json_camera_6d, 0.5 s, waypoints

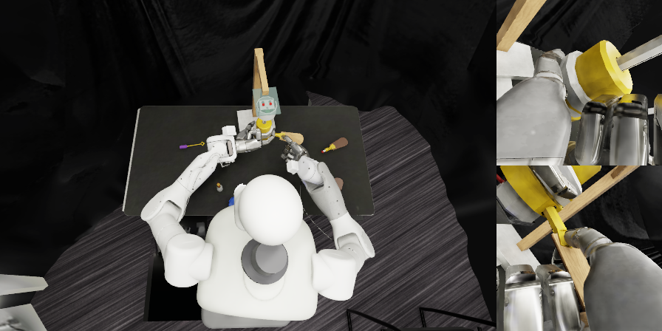R 149 -130 1163, -73 -68 6, -6 -2 -100, 6, tips -36 -94 194, -34 -105 195, -17 -80 100, 3 -81 93, 21 -87 83. L 60 -165 1123, 44 -83 32, 90 42 -15, 75, tips -45 62 201, -46 153 200, -13 80 100, 8 81 93, 26 87 83. Camera 1275, 1 -35 -94
{"right": {"position": [0.149, -0.130, 1.163], "rotation": [-0.685, 0.728, 0.025, -0.059, -0.022, -0.998], "gripper": 0.006, "thumb": [-0.036, -0.094, 0.194], "index": [-0.034, -0.105, 0.195], "middle": [-0.017, -0.080, 0.100], "ring": [0.003, -0.081, 0.093], "little": [0.021, -0.087, 0.083]}, "left": {"position": [0.060, -0.165, 1.123], "rotation": [0.013, -0.356, -0.934, 0.896, 0.419, -0.148], "gripper": 0.075, "thumb": [-0.045, 0.062, 0.201], "index": [-0.046, 0.153, 0.200], "middle": [-0.013, 0.080, 0.100], "ring": [0.008, 0.081, 0.093], "little": [0.026, 0.087, 0.083]}}

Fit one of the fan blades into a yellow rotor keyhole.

{"right": {"position": [0.151, -0.132, 1.164], "rotation": [-0.656, 0.739, -0.152, -0.009, -0.209, -0.978], "gripper": 0.000, "thumb": [-0.036, -0.094, 0.194], "index": [-0.034, -0.105, 0.195], "middle": [-0.017, -0.080, 0.100], "ring": [0.003, -0.081, 0.093], "little": [0.021, -0.087, 0.083]}, "left": {"position": [0.062, -0.163, 1.122], "rotation": [0.003, -0.354, -0.935, 0.895, 0.419, -0.155], "gripper": 0.030, "thumb": [-0.045, 0.062, 0.201], "index": [-0.046, 0.153, 0.200], "middle": [-0.013, 0.080, 0.100], "ring": [0.008, 0.081, 0.093], "little": [0.026, 0.087, 0.083]}}
